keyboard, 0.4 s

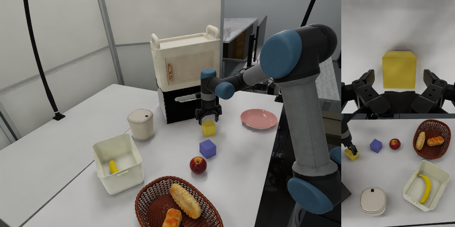R 142 682 966, 0 100 0, 97 0 23, 85. Camera 758, -5 53 85, 100 10 0

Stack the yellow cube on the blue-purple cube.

> f7
